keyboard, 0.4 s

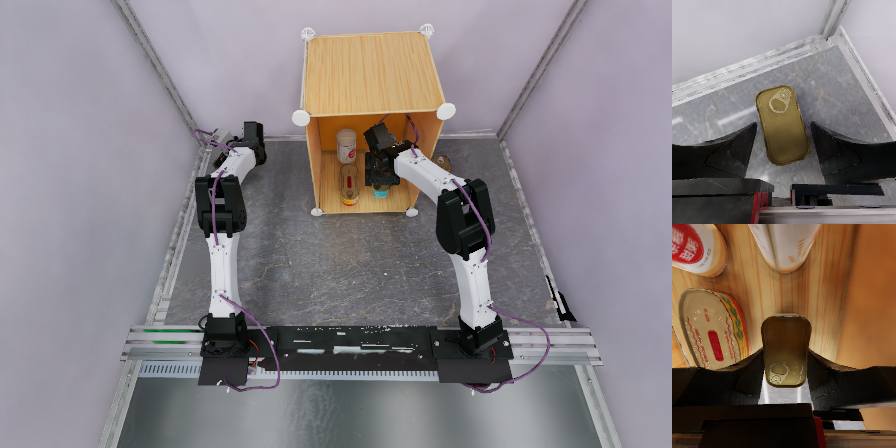R 118 793 593, 1 86 51, 100 0 -1, 52. L -398 821 688, -80 51 33, 38 1 92, 83. Camera 857, -3 87 49, 100 3 0

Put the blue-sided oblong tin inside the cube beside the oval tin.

R> f1 s1 x41
